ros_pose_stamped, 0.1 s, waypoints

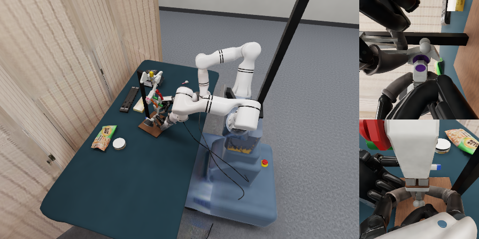R 468 -2 121, 34 79 -50, 92 -39 2, 13, tips 14 96 114, 4 114 148, -8 77 94, -25 82 78, -43 76 77. L 485 33 102, 100 -9 1, 1 -2 -100, 15, tips 17 97 112, 44 112 139, 34 76 79, 51 74 70, 61 81 51. Camera 133 785 1053, 15 -63 -76, -97 -24 0
right_pose: {position: {x: 0.4676, y: -0.0024, z: 0.1213}, orientation: {x: -0.718, y: -0.484, z: -0.421, w: 0.270}}
right_gripper: {position: 0.0135}
right_thumb: {thumb_x: 0.0141, thumb_y: 0.0965, thumb_z: 0.1137}
right_index: {index_x: 0.0045, index_y: 0.1139, index_z: 0.1479}
right_middle: {middle_x: -0.0080, middle_y: 0.0774, middle_z: 0.0938}
right_ring: {ring_x: -0.0247, ring_y: 0.0816, ring_z: 0.0775}
right_little: {little_x: -0.0432, little_y: 0.0756, little_z: 0.0771}
left_pose: {position: {x: 0.4850, y: 0.0326, z: 0.1020}, orientation: {x: -0.479, y: 0.515, z: -0.530, w: 0.474}}
left_gripper: {position: 0.0154}
left_thumb: {thumb_x: 0.0168, thumb_y: 0.0966, thumb_z: 0.1123}
left_index: {index_x: 0.0438, index_y: 0.1121, index_z: 0.1394}
left_middle: {middle_x: 0.0342, middle_y: 0.0756, middle_z: 0.0787}
left_ring: {ring_x: 0.0510, ring_y: 0.0744, ring_z: 0.0698}
left_little: {little_x: 0.0608, little_y: 0.0805, little_z: 0.0513}

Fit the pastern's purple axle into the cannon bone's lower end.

right_pose: {position: {x: 0.4675, y: -0.0023, z: 0.1213}, orientation: {x: -0.719, y: -0.485, z: -0.418, w: 0.270}}
right_gripper: {position: 0.0000}
right_thumb: {thumb_x: 0.0141, thumb_y: 0.0964, thumb_z: 0.1139}
right_little: {little_x: -0.0432, little_y: 0.0756, little_z: 0.0770}
left_pose: {position: {x: 0.4844, y: 0.0311, z: 0.1021}, orientation: {x: -0.475, y: 0.517, z: -0.531, w: 0.474}}
left_gripper: {position: 0.0000}
left_thumb: {thumb_x: 0.0172, thumb_y: 0.0964, thumb_z: 0.1131}
left_index: {index_x: 0.0438, index_y: 0.1113, index_z: 0.1392}
left_middle: {middle_x: 0.0342, middle_y: 0.0756, middle_z: 0.0786}
